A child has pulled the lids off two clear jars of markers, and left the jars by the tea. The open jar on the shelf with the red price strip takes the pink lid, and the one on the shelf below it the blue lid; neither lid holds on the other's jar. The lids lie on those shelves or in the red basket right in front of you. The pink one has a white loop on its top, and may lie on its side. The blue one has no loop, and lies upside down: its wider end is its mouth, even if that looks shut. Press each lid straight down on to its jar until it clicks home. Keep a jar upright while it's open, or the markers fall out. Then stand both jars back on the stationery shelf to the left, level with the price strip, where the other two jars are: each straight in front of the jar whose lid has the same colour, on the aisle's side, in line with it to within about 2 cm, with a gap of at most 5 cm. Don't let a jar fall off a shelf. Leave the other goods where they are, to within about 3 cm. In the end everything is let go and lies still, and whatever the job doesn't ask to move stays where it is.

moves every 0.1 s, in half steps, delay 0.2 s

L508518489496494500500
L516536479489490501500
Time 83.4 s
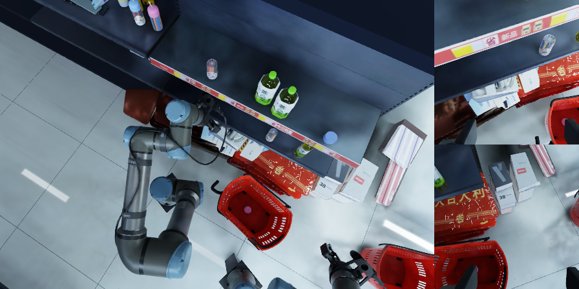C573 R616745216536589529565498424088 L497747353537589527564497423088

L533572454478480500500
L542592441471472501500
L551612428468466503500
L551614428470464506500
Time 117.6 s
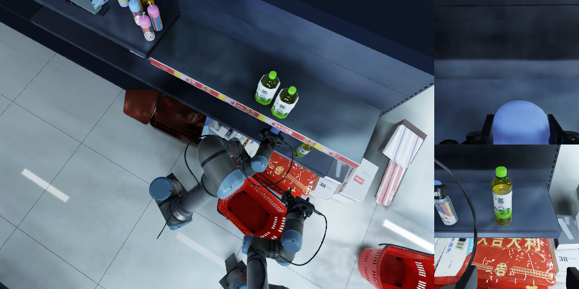C573 R602797278538564567587500450088 L586825370543548576587499451054

L497508499
L497506499
L497506499
L499504498
L500504500
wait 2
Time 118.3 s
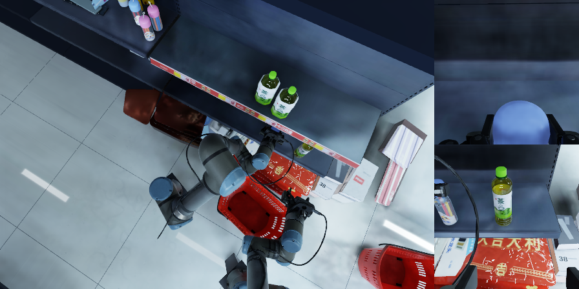C573 R602797278538564567587500450088 L587826373543549576587499451054

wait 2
L500510500
L499518498
L499522498
L499518498
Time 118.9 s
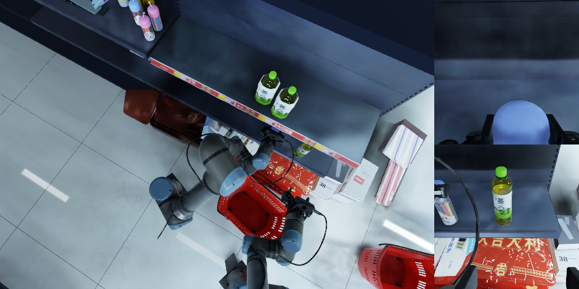C573 R602797278538564567587500450088 L587827373543549576587500451054

L500516500
L500514500
L500514500
L499514498
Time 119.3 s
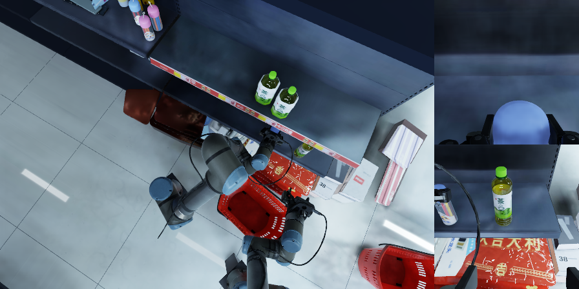C573 R602797278538564567587500450088 L587831373543549576587500451054

L502514499
L502514499
L502514499
L499512498
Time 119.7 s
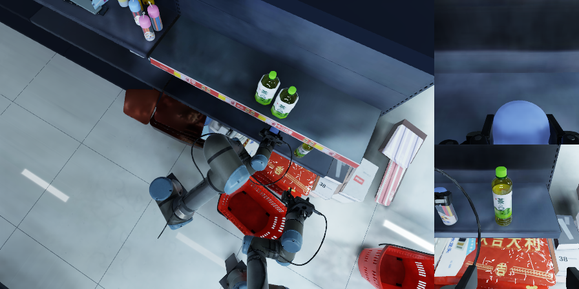C573 R602797278538564567587500450088 L587833373543549576587500451054

L499514498
L499516498
L499510498
L499508498
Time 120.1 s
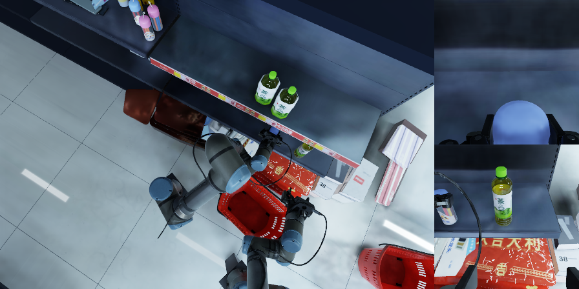C573 R602797278538564567587500450088 L587835373543549576587500451054

L498506496
L499506498
L499506498
L499506498
L499506498
L499506498
L499506498
L499506498
L499506498
L499506498
L499506498
L499496498
L499486498
L500468500
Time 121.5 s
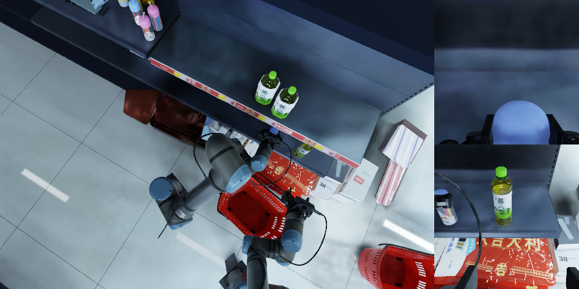C573 R602797278538564567587500450088 L587835373543548576587499451054

L503452501
L490446480
L477448458
L455464419
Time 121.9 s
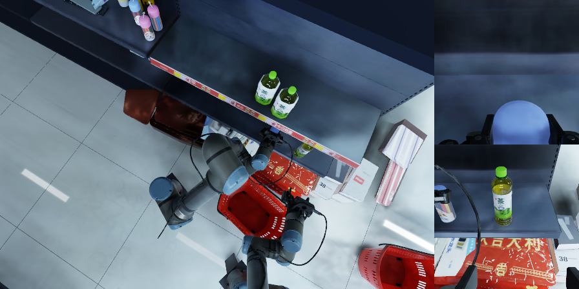C573 R602797278538564567587500450088 L587830372543549576587500451054

L445478398498500501490
L439488387496500502490
L440486393
L455490419
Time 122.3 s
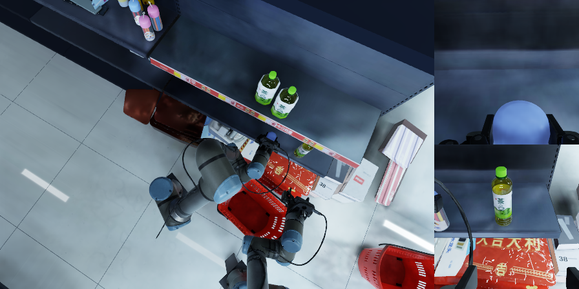C573 R602797278538564567587500450088 L579825358542550576587500451054

L468492440498500501490
L487494473
L494496487
hold
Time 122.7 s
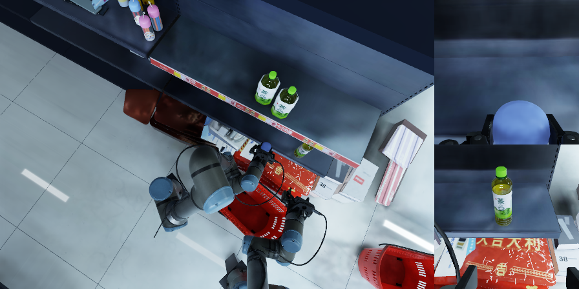C573 R602797278538564567587500450088 L571824344542552575587500451054

hold
L483488511
L464480522
L429464542499496498490
L409456554
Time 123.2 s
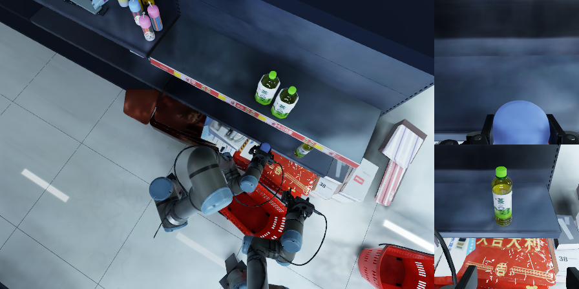C573 R602797278538564567587500450088 L569823344542552575587500451054

L390446566497494499490
L388444567
L384442567498496501490
L383444565498498501490
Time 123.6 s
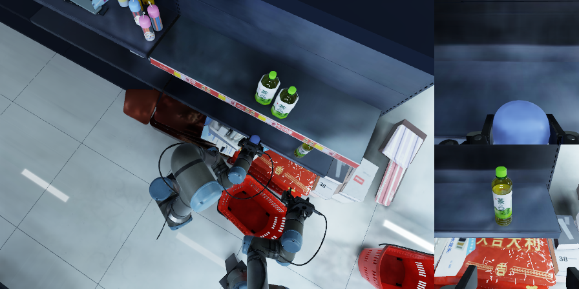C573 R602797278538564567587500450088 L552815354540552575589499454054

L383446565497496499490
L385446564
L385446564
L383444565498498501490
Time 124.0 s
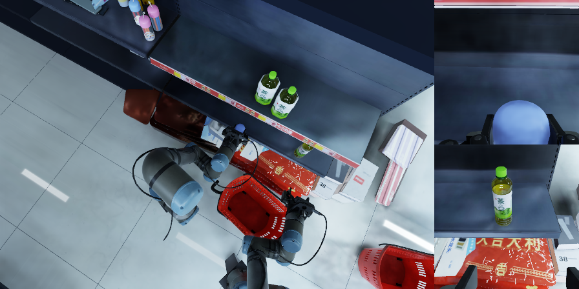C573 R602797278538564567587500450088 L531805366538553575589498455054

L383444565
L383444565
L382446563
L384446562
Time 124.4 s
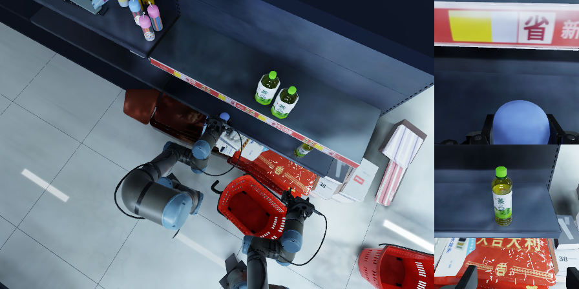C573 R602797278538564567587500450088 L510794379537554575590498457054

L384446562
L383444565501500497490
L383444565
L383444565
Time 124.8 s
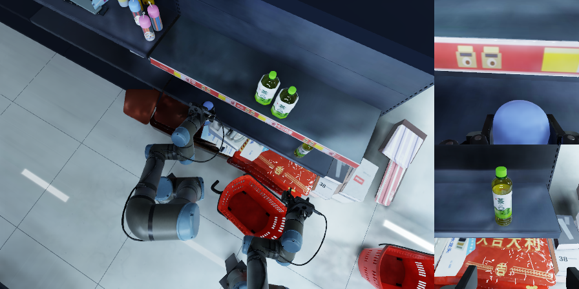C573 R602797278538564567587500450088 L488785390537554575590498457054

L384444567
L384444567502502499490
L384444567
L384446567504502498490
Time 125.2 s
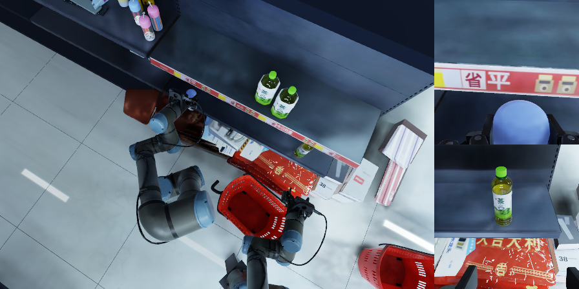C573 R602797278538564567587500450088 L467775402538554575590497457054

L385446569
L385448570504502498490
L385446570
L385446570502504499490
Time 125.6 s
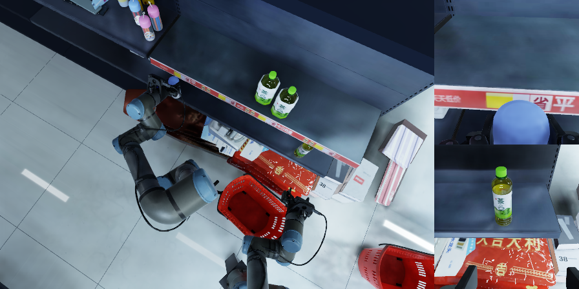C573 R602797278538564567587500450088 L445765414539552576590497456054

L388446571502504499490
L388446571504502498490
L389448573504502498490
L387446574504502500490
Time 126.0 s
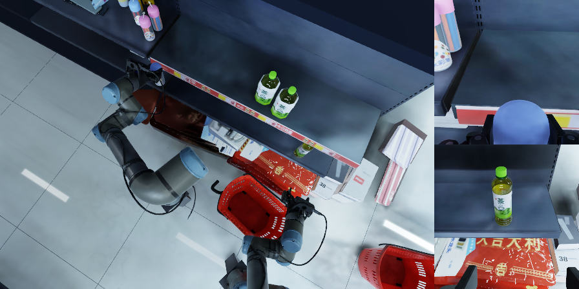C573 R602797278538564567587500450088 L425755427541551576589497454054

L388448576
L388446576504502498490
L391448577505502497490
L390446579505502497490
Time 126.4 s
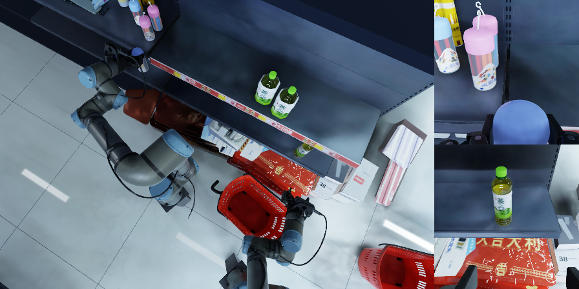C573 R602797278538564567587500450088 L404745441542549576588498453054

L393448580504502500490
L393448582504502500490
L419468594
L444486604504502498490
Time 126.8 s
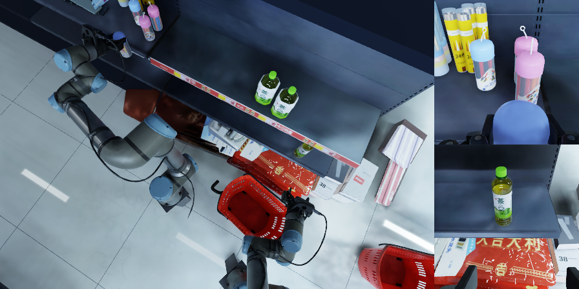C573 R602797278538564567587500450088 L384735455543547577588499452054

L487508587
L508518561
L516516528
L506508513
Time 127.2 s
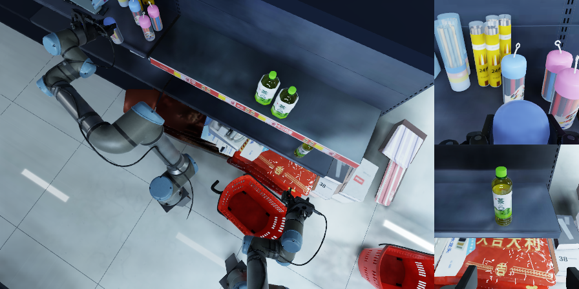C573 R602797278538564567587500450088 L376733472544545578587500451054

hold
hold
L510504520
L521508538
L534512564
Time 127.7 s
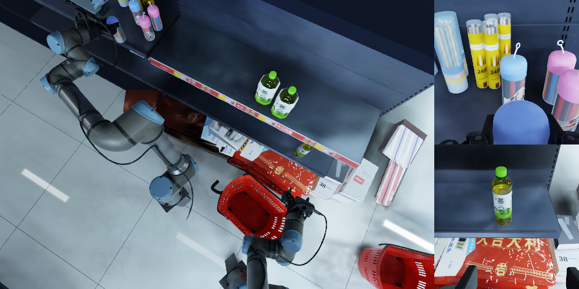C573 R602797278538564567587500450088 L377734474544545578587499451054

L538514573
L541518578
L540520572
L525526546
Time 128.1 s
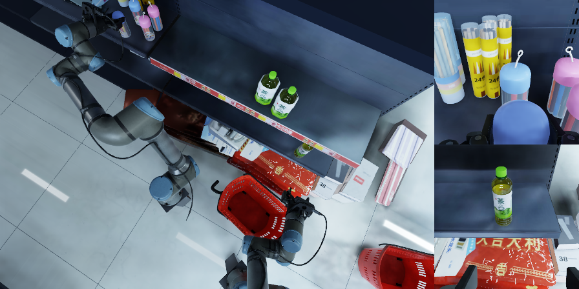C573 R602797278538564567587500450088 L383736485544545578587499451054

L513530522
L502528504
L501526502
L500514500
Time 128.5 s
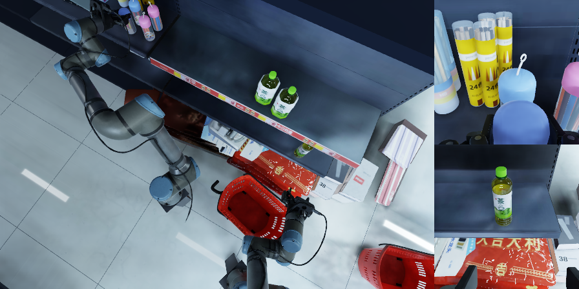C573 R602797278538564567587500450088 L387741493544545578587500451054

L500508500
L500506500
L500506500
L500506500
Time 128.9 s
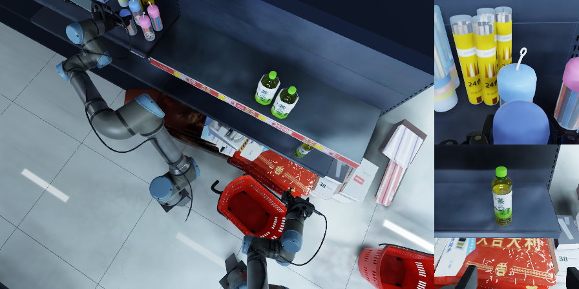C573 R602797278538564567587500450088 L387742493544545578587500451054

L500506500
L500506500
L500506500
L500506500
L500506500
L500506500
L500506500
L500506500
L500504500500498500521
L497504499500498500521
L496504497500500500521
L498500496500500500515
L490486480
